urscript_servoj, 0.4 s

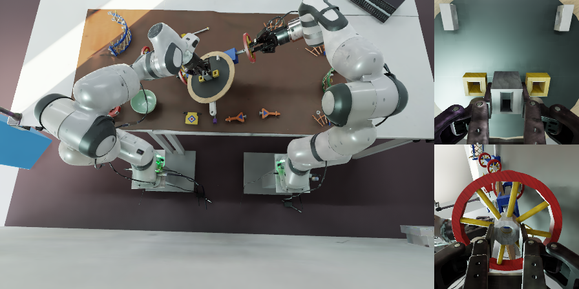R joints -1 -2 6 -125 66 105 -19, 490 -135 247, -10 88 -46, -15 -47 -87, 32. L joints -27 -19 -10 -144 -41 138 -10, 385 83 181, 5 -49 -87, 8 -87 49, 33. Camera -219 11 1142, 25 1 -97, 3 -100 0
servoj([-0.0118, -0.0341, 0.0981, -2.1749, 1.1477, 1.8279, -0.3254]) # right
rq_move(162) # right
servoj([-0.4629, -0.3370, -0.1794, -2.5059, -0.7110, 2.4032, -0.1825]) # left
rq_move(160) # left

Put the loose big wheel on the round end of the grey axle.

servoj([-0.0050, -0.0377, 0.1060, -2.1954, 1.1649, 1.8612, -0.2473]) # right
rq_move(255) # right
rq_move(255) # left
